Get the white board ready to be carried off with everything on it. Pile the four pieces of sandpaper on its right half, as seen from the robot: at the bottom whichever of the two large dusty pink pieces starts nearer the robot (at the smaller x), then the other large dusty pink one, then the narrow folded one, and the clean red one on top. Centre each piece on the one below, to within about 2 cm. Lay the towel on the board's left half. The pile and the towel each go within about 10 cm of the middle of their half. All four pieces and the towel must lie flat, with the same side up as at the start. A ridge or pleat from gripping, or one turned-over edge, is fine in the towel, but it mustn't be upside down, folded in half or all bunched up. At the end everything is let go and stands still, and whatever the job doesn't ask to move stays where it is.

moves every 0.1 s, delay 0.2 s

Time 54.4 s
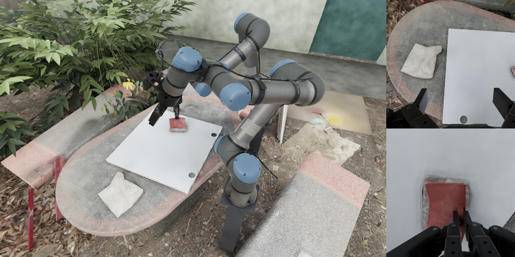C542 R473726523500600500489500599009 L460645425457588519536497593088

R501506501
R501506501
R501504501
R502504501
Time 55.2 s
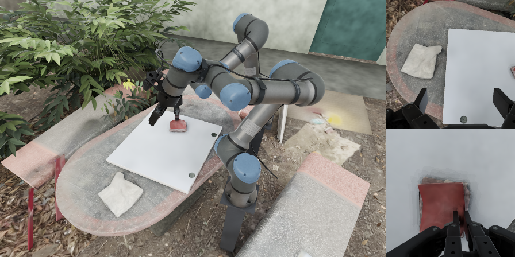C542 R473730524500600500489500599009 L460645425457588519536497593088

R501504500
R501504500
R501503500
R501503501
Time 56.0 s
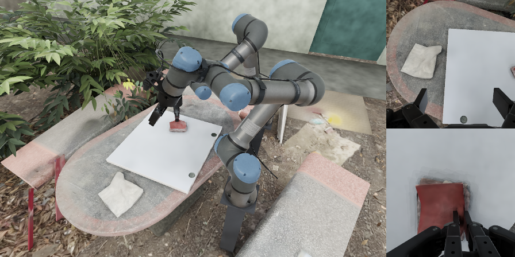C542 R473732524500600500489500599009 L460645425457588519536497593088

hold
hold
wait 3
R500497500501500500540
R500495500501500500540
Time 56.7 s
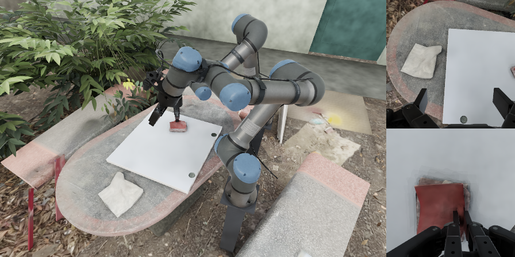C542 R473732524500600500489500599009 L460645425457588519536497593088

R502477503501500500540
R504461505500500500540
R511447515500500500527
R517446523500500500514
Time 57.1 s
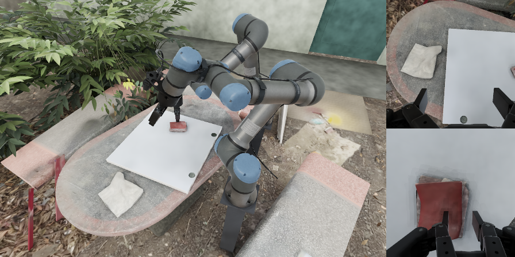C542 R474728524500600501489499599041 L460645425457588519536497593088

R524447531
R526449534
R527455536
R527458535
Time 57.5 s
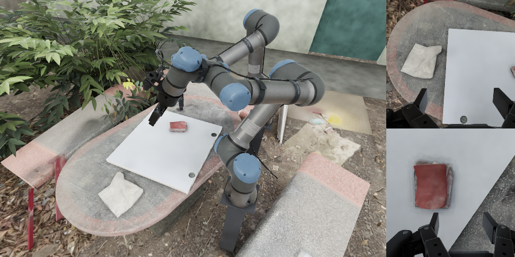C542 R481709533501600501489499599061 L460645425457588519536497593088

R517475522
R507489509
hold
hold
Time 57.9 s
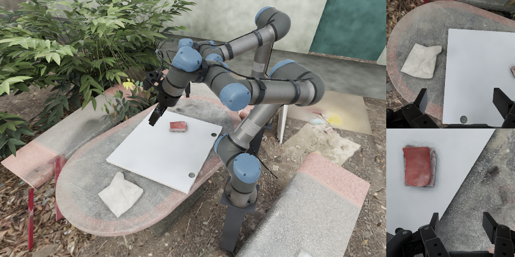C542 R489697543500600501489499599061 L460645425457588519536497593088

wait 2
L496503498
L486512494499501497500
L471527487498501495500
L457544483497502492500
L448560480496503490500
L444577482495504488500
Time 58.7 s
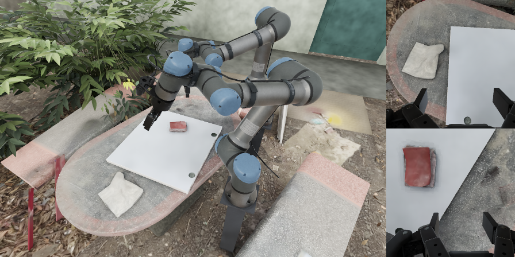C542 R489697543500600501489499599061 L453651423461590518537497593088

L444591484494505487500
L447602489494505487500
L454609494493505486500
L464612499493506487500
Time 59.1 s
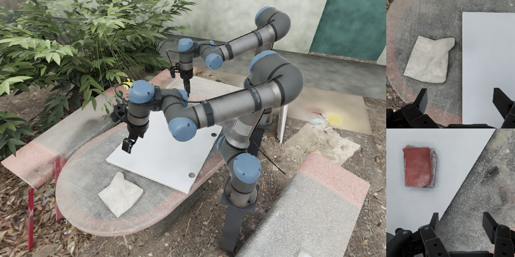C542 R489697543500600501489499599061 L433680416475596514542498591088

L475609503492506488500
L485600505493506489500
L493586506494504491500
L498566505496503493500
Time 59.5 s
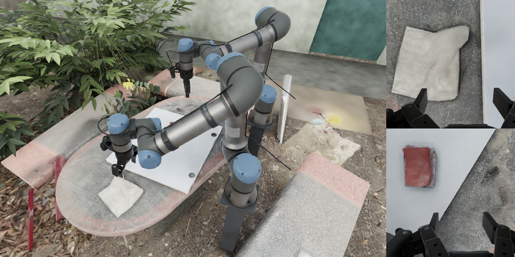C542 R489697543500600501489499599061 L420719416492600505548499588088

L501542503497502496500
L501518501
L501505500
hold
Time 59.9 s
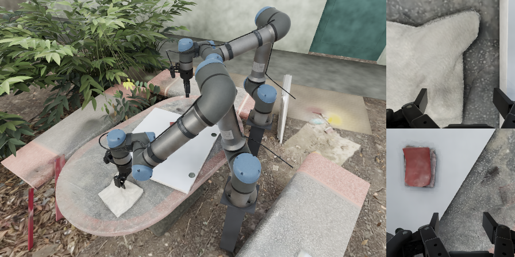C542 R489697543500600501489499599061 L419741418500600500551500586088

hold
hold
L502503502500500500460
L504506504500501500460
L504509504500501500460
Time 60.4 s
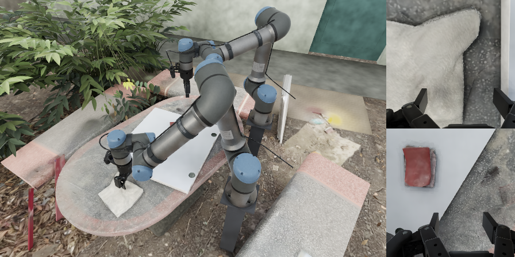C542 R489697543500600501489499599061 L419742418500600500551500586088

L502509502500500500460
L500506500500500500460
L500504500500500499460
L501502501501500499470
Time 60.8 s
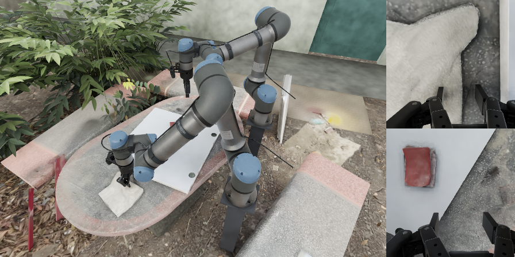C542 R489697543500600501489499599061 L420744419500600500552500585038

L501502500500500499485
L501501500500500500491
L501501500500500500491
L501501500500500500491
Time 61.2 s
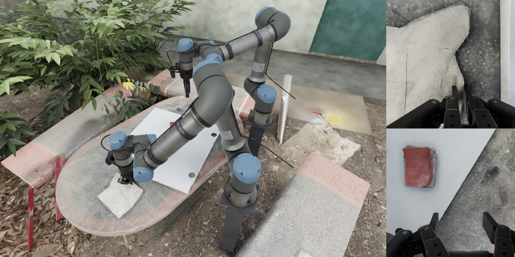C542 R489697543500600501489499599061 L420745419500600500552500585010

hold
L502490501
L502479501
L504461505
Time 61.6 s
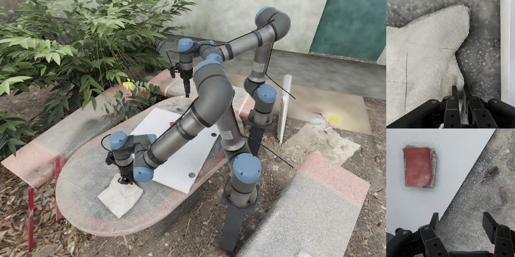C542 R489697543500600501489499599061 L420745419500600500552500585010

L505451508
L510445515
L513446519
L510465514
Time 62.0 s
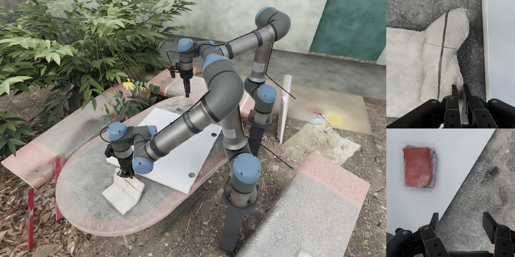C542 R489697543500600501489499599061 L422731421500600500552500585010

L504485506
hold
hold
hold
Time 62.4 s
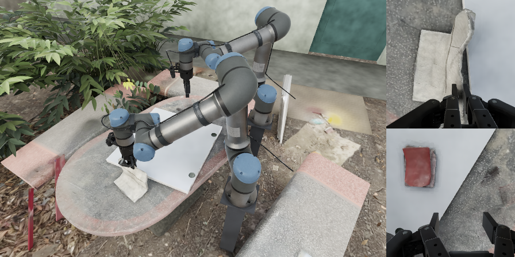C542 R489697543500600501489499599061 L425720425500600500552500585010

hold
L505504512
L520514544
L542526583
L564533606
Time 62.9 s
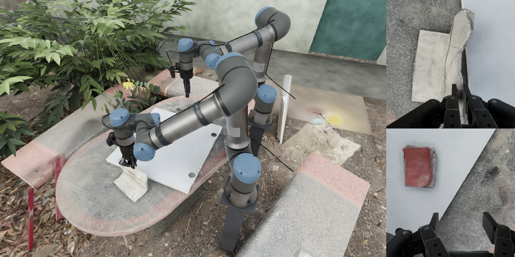C542 R489697543500600501489499599061 L427721428500600500552500585010

L578534604
L577530584
L557520554
L527508524
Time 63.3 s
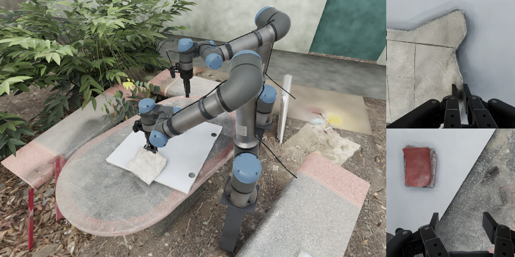C542 R489697543500600501489499599061 L450733463500600500552500585010

L506501506
hold
hold
hold
